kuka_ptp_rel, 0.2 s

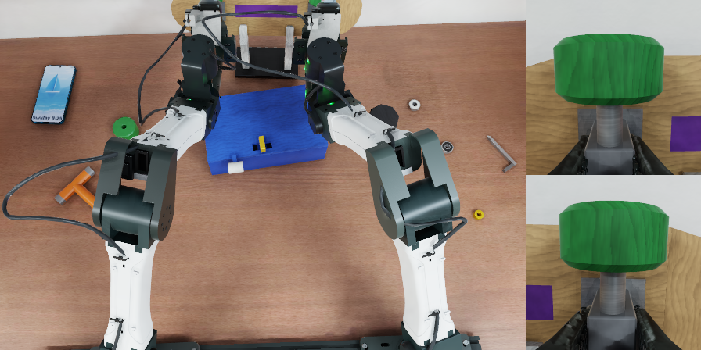R joints 18 134 90 38 22 2, 641 -106 177, 99 -7 -9, -7 -100 1, 22. L joints -15 137 94 37 -10 -1, 656 110 176, 99 -8 -9, -8 -100 1, 22. Camera 23 20 891, 37 0 -93, -3 -100 -1

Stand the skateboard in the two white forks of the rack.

R: PTP_REL {A1 0.02, A2 -0.03, A3 -0.18, A4 0.37, A5 0.00, A6 -0.09}
R: GRIP(0.0)
L: PTP_REL {A1 -0.04, A2 0.11, A3 -0.02, A4 0.34, A5 -0.07, A6 0.00}
L: GRIP(0.0)
